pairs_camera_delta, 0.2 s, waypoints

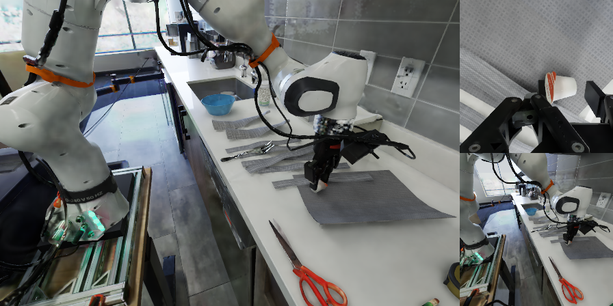R 258 85 651, 4 84 55, -81 35 -47, 48. Camera 475, -4 -84 -55

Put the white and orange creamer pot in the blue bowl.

position x=+0 y=+8 z=+5 rotation rx=+0.1 ry=-0.1 rz=-0.1 grip=+1
